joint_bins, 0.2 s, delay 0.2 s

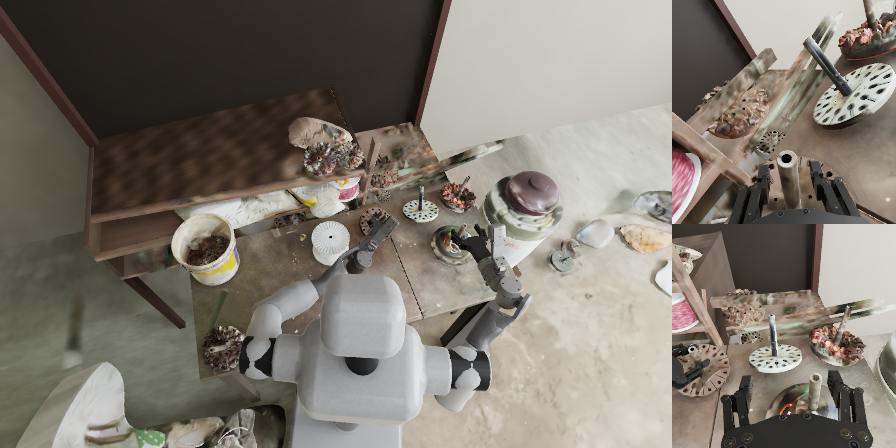R joints -2 8 34 -124 -6 48 56, 466 -329 250, 92 27 -27, 28 -96 -2, 72. L joints -36 9 62 -77 -23 24 26, 592 -87 95, 89 -37 -27, -45 -81 -38, 39. Camera -192 46 1324, 52 3 -85, 7 -100 1

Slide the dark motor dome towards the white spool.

126 124 131 136 132 111 129 255 133 142 128 108 127 132 124 214
